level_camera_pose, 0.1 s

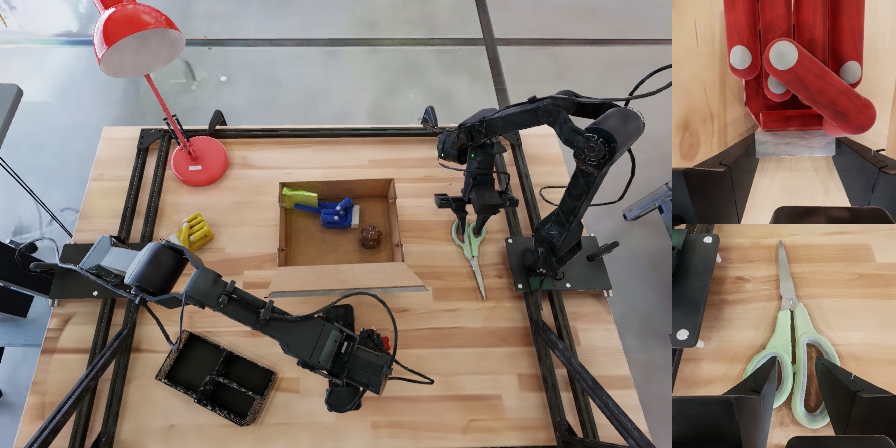R 321 809 343, 2 75 -66, -100 1 -2, 28. L 34 820 63, 25 97 3, 6 1 -100, 49. Camera 834, 1 92 40, 100 -1 0
R580702336502575434400501498028 L509705266525597503506501400049

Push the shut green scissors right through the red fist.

R580703337502575434400501498029 L508705266525597503506501400005
